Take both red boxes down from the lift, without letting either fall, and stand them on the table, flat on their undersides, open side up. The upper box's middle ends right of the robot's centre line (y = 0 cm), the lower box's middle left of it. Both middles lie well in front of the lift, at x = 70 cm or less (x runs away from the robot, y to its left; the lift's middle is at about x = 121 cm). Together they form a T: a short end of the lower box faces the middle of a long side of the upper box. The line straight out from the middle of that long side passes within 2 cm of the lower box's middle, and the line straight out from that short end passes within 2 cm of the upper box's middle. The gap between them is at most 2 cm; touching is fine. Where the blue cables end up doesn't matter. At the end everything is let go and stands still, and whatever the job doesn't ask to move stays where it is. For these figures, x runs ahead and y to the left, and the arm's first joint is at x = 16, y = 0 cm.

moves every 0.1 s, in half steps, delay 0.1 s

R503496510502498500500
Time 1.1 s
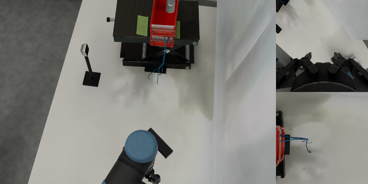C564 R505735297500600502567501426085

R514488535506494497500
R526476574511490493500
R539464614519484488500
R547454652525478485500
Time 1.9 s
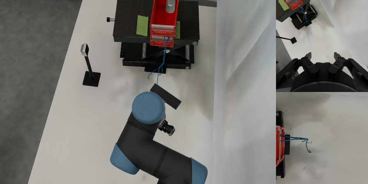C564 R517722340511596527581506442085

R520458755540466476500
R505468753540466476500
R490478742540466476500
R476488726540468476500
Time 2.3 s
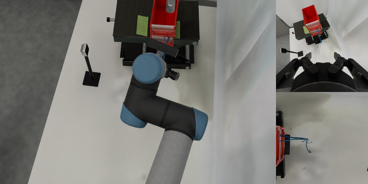C564 R521714385517583552592505462085

R464498705536472478500
R457506680532474480500
R454512652528478481500
R459514619524482483500
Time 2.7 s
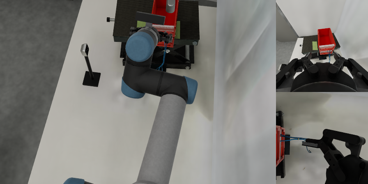C564 R515713421517567573598498479085

R465516584519488488500
R477514551509492493500
R486510522504496498500
R495506507
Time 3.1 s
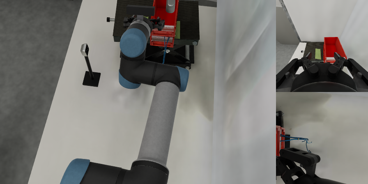C564 R510714435516557581599493486085

R496506500
R498504500
R498504500
R498506500
R498506500
R498506500
R498506500
R498506500
R498506500
R498504500
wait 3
R507508507500500500460
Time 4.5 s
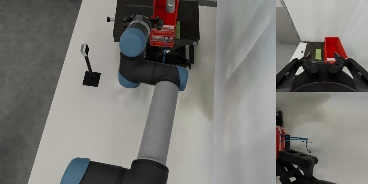C564 R509715436515557581599493486085

R514514515500500500460
R520516522500500500460
R523514524500502500474
R523514524500502500489
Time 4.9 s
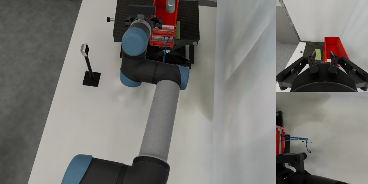C564 R511717438515557581599493486048

R523514524
R524514521
R524512521
R519516522
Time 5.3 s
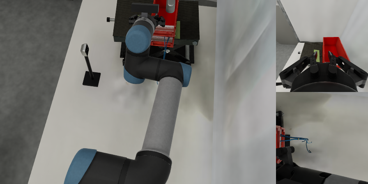C564 R514720443516557581599493486042

R515516525
R511520527
R509518527
R509520525
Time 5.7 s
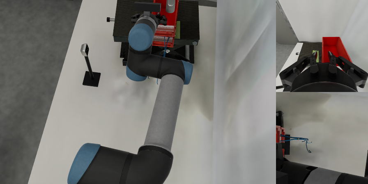C564 R516724447516557581599493486042

R509518523
R506516521
R506512521
R504512520
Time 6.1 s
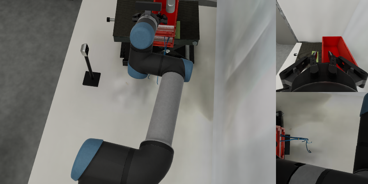C564 R517727451516557581599493486042

R504508514
R503504506502502498460
R502500502502502498460
R502500502500500498460
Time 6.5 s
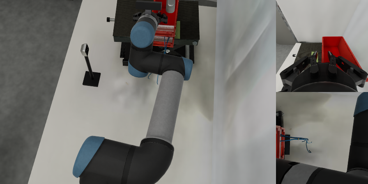C564 R517729453516557581599493485033

R500500502500500500475
R500498500500500500489
R502498500500500500494
R502500500500500500494
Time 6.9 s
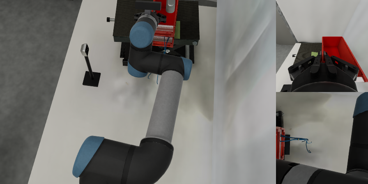C564 R517729453516557581599493485006

R502500500500500500494
R504498500
hold
hold
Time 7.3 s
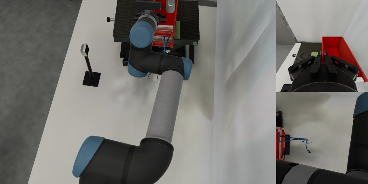C564 R517729453516557581599493485006

hold
R504488498
R502476496
R501464494
R501458494
R501454494
R501460494
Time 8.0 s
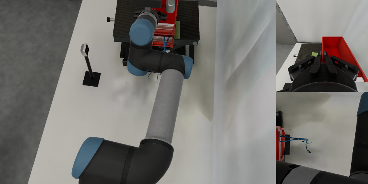C564 R517725453516557580599493485006

R502472496
R502482498
R504486498
R504486498
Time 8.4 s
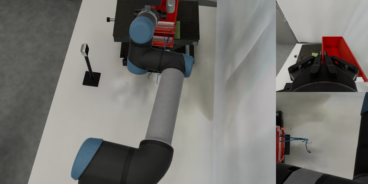C564 R517722452516557580599493485006

R502488498
R502486500
R502486500
R502490500
R502494498
R502494498
